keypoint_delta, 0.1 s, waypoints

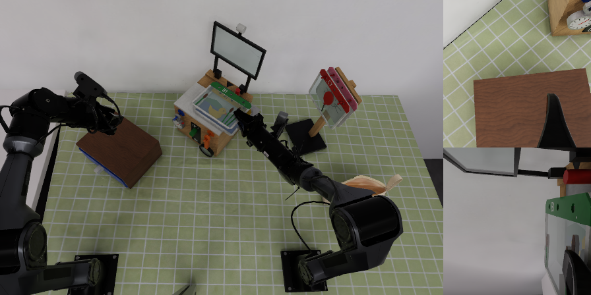R 98 643 424, -61 5 79, 2 100 -4, 4. L -242 609 383, 44 76 48, 78 -5 -62, 30. Camera 851, 7 90 44, 100 -7 0

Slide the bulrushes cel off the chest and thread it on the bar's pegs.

R502501501499494498498485499 L501499501495501502502501496
